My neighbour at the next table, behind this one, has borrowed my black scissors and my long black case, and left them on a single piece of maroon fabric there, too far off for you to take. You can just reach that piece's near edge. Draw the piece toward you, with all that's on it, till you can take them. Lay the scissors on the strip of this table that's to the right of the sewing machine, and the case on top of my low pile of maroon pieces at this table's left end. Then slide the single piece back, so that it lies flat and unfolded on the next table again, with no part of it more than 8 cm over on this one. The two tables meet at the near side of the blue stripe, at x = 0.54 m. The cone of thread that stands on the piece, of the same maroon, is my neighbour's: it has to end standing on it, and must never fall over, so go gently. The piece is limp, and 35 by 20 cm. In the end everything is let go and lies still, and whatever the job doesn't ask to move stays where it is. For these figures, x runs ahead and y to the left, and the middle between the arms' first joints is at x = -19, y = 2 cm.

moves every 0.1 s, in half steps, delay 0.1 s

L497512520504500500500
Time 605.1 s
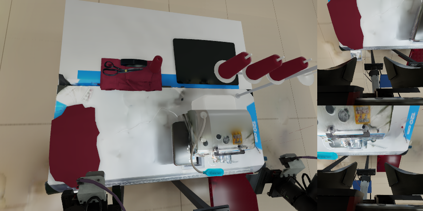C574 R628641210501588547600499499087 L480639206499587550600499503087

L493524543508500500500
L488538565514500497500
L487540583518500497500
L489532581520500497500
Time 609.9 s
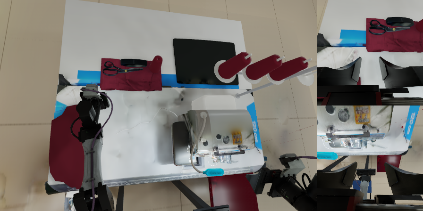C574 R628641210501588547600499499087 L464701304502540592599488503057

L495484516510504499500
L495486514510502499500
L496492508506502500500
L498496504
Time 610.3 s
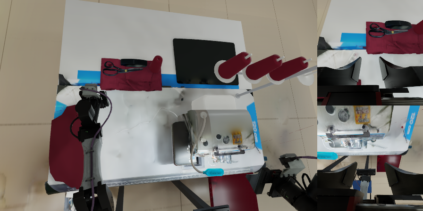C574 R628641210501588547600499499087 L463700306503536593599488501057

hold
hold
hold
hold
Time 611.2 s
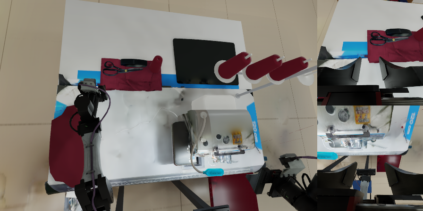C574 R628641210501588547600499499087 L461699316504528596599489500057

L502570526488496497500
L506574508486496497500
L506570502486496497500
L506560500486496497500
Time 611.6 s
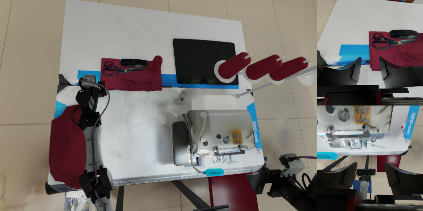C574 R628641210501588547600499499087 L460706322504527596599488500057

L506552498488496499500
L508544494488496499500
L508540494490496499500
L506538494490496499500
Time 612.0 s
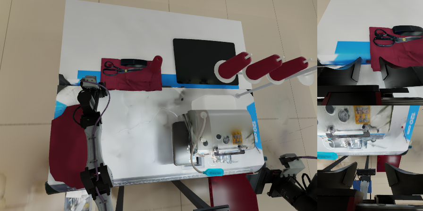C574 R628641210501588547600499499087 L460711323504528596599487500057

L506542496490496499500
L506548496490496499500
L506550494490496499500
L508548492488496499500
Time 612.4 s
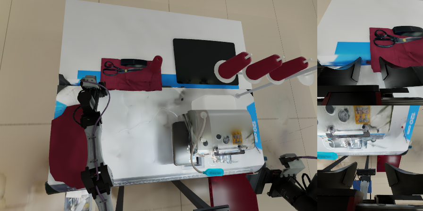C574 R628641210501588547600499499087 L459712324504527596599488500057

L507548490488496499500
L507548490486496499460
L507550490486496499460
L507548490486496499460
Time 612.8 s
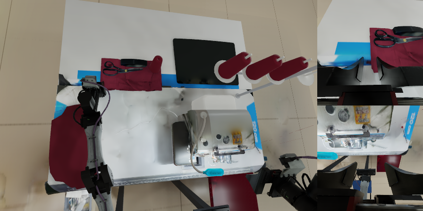C574 R628641210501588547600499499087 L460712324504526596599487500029

L501546488486496501483
L497546486486496501492
L499544488488498501492
L497544488488498501492
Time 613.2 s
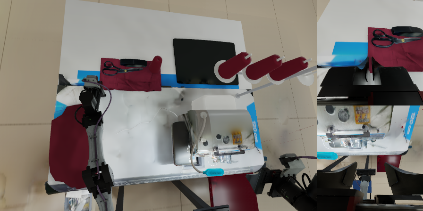C574 R628641210501588547600499499087 L461712324503526596599487500009

L499542486488498501492
L499542488488498499492
L499542488488498499492
L499542488488498499492
L499542488488500499492
L499542488488500499492
L501542488488500499492
L501540488488500499492
L507538480488496499492
L510532471486492499492
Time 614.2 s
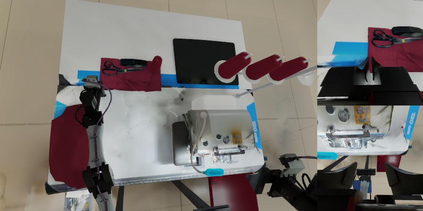C574 R628641210501588547600499499087 L461712324503526596599487501009

L519524455484484499492
L524512440482478497492
L536508428480472497492
L542502423482470495492
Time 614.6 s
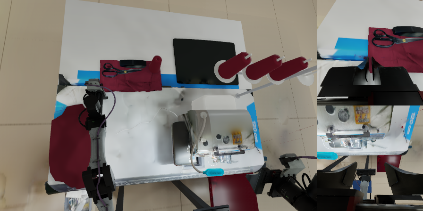C574 R628641210501588547600499499087 L462712319494527596599489509009

L547504421484468495492
L549502421488468495492
L549502421488468495492
L549502419490468495492
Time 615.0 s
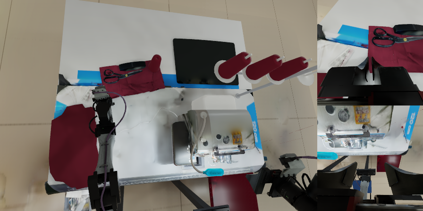C574 R628641210501588547600499499087 L468712309478532592596491526009

L549502415488468495492
L549502411488468495492
L549500407488466495492
L546500405488466495492
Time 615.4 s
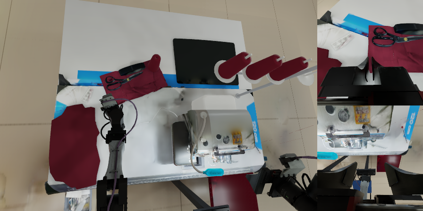C574 R628641210501588547600499499087 L475712298463534586590491542009

L546500401488466495492
L544500397488466495492
L544500393486468495492
L541500389486468497492
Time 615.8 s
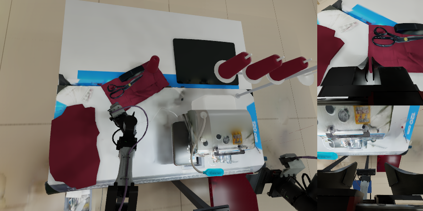C574 R628641210501588547600499499087 L483712286449535578582491557009

L539500387484470497492
L537500388484470497492
L535500386484472497492
L535500384484474497492
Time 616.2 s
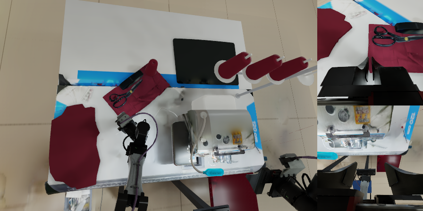C574 R628641210501588547600499499087 L491712274438538569572491569009

L533500380482474497492
L533500378482476497492
L531498376482478497492
L531498374482480495492
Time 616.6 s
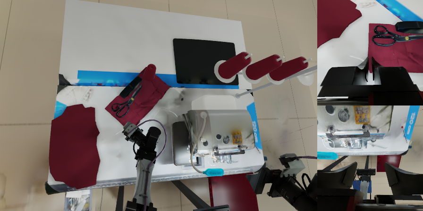C574 R628641210501588547600499499087 L498712262431540560563492578009

L528498372482482495492
L528498370482482495492
L528498370482484495492
L528498368480484493492
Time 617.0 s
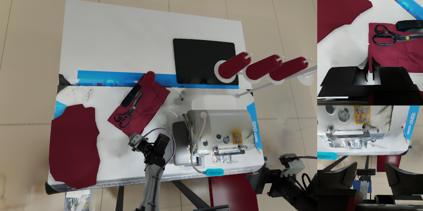C574 R628641210501588547600499499087 L504712249426541553555493583009

L528498370479486491492
L525496378479486491492
L520496397479488489492
L514496407479488487492
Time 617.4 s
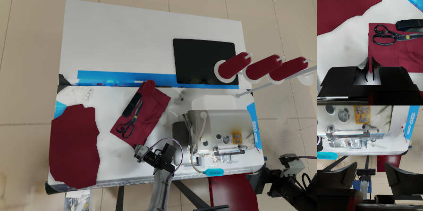C574 R628641210501588547600499499087 L509712236422541548551495586009

L513496417481490487492
L517496415479494491492
L517496415476496495492
L517498417476498497492
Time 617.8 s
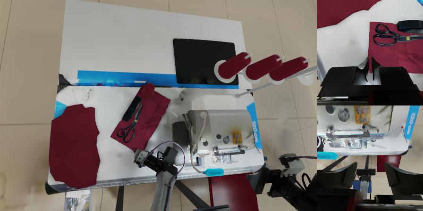C574 R628641210501588547600499499087 L510712231422545544545491589009

L516496425476502501492
L515496423476504503492
L515498423474506506492
L517498421474506508492
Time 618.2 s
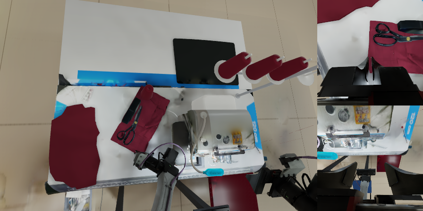C574 R628641210501588547600499499087 L511712229423548541541489590009

L517498419474506508492
L517498421475508510492
L516498425473510510492
L514500427473512512492
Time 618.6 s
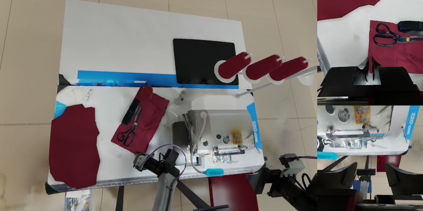C574 R628641210501588547600499499087 L511712227423550540539488591009

L514500431473512512492
L512500431475512512492
L512500433475512512492
L510500437475512514492
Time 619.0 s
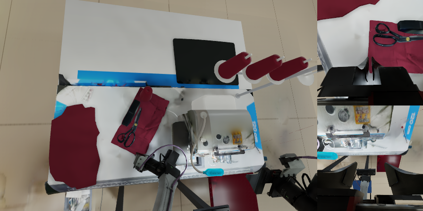C574 R628641210501588547600499499087 L512711226423551539539488591009

L500500500500500500492
L500500500
L502498498
L500498498
L502494496496502500492
L502488492494502502492
L503486480490502503492
L504484464484504505492
L505484448480504505492
L504484432476504507492
L504484426474506508492
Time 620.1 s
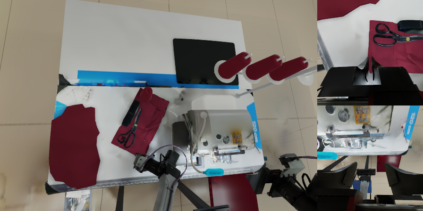C574 R628641210501588547600499499087 L512711225423551539539489591009

L504484426474506508492
L502488434476506507492
L501490444481506509492
L500500500500500500492
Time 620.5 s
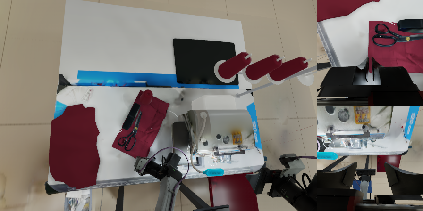C574 R628641210501588547600499499087 L512710222424553537539492592009

L500500500
L500498500
L498496500
L496496498
L496494498
L494492498
L494492498
L492490498
L492488498
L490486497
L488486497
L488486497
L490484497500500500514
L488482497500500500514
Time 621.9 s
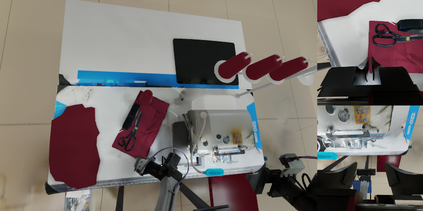C574 R628641210501588547600499499087 L512710222424553537539492592009

L483460491498506500520
L479438487498510500509
L476412495498520496513
L477390509500528492508
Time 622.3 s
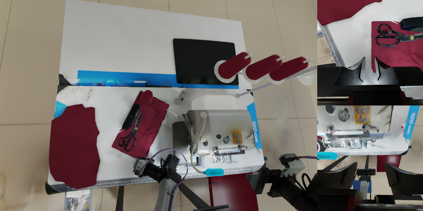C574 R628641210501588547600499499087 L510709219424553537543498590032

L476402529500534492506
L477424547499536490500
L477448557496538492500
L484456565495542490500
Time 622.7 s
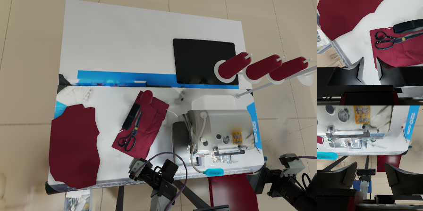C574 R628641210501588547600499499087 L506698219431556546557503582039

L490452571499544488500
L492446575503544486500
L495444578505546486500
L497444580507546486500
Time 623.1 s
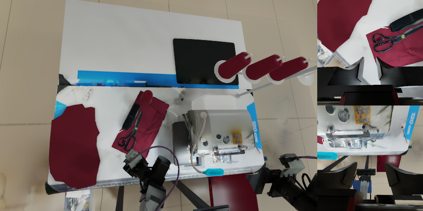C574 R628641210501588547600499499087 L502697224441562551571511569039

L499444582507546486500
L501442584509546483500
L505440586511546483505
L508434594513548483505
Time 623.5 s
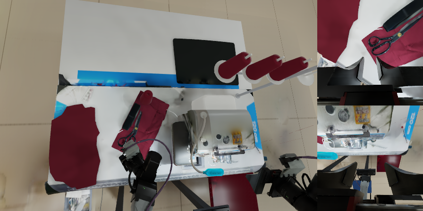C574 R628641210501588547600499499087 L499697229454570554584515552039

L514430603517548483505
L514434607517548483500
L516444607515546485500
L514448603513546485500
